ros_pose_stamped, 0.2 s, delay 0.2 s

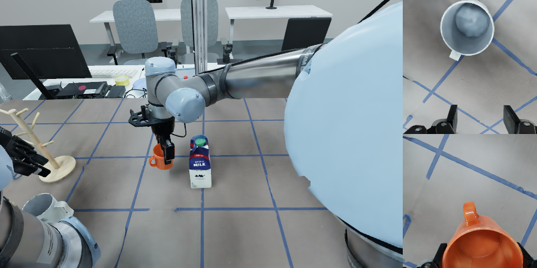R 447 127 128, -5 10 -99, 90 43 0, 76. L 343 446 197, 16 -36 -92, 78 61 -10, 55. Camera -19 -14 640, 74 2 -67, 0 -100 -2
right_pose: {position: {x: 0.4471, y: 0.1275, z: 0.1276}, orientation: {x: -0.532, y: -0.844, z: -0.030, w: 0.050}}
right_gripper: {position: 0.0762}
left_pose: {position: {x: 0.3435, y: 0.4462, z: 0.1973}, orientation: {x: 0.420, y: 0.886, z: -0.129, w: 0.150}}
left_gripper: {position: 0.0551}

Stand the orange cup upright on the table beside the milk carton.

right_pose: {position: {x: 0.4412, y: 0.1213, z: 0.0643}, orientation: {x: -0.533, y: -0.846, z: 0.004, w: -0.003}}
right_gripper: {position: 0.0360}
left_pose: {position: {x: 0.3091, y: 0.5087, z: 0.1928}, orientation: {x: 0.384, y: 0.923, z: -0.011, w: 0.012}}
left_gripper: {position: 0.0438}
